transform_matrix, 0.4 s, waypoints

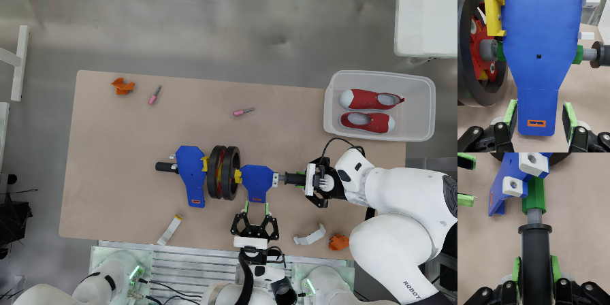R 418 -208 131, -2 46 -89, 100 0 -2, 33. L 327 -86 102, 88 -9 -47, 0 -98 18, 52. Camera 448 11 819, 5 0 -100, 8 -100 0
right matrix: 0.005 1.000 -0.016 0.418 0.887 0.003 0.462 -0.208 0.462 -0.016 -0.887 0.131; gripper: 0.033
left matrix: 0.479 -0.004 0.878 0.327 0.155 -0.984 -0.089 -0.086 0.864 0.179 -0.471 0.102; gripper: 0.052

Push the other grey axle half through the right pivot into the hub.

right matrix: 0.005 1.000 -0.017 0.418 0.887 0.003 0.462 -0.208 0.462 -0.017 -0.886 0.132; gripper: 0.000
left matrix: 0.482 -0.002 0.876 0.308 0.154 -0.984 -0.086 -0.083 0.863 0.176 -0.474 0.134
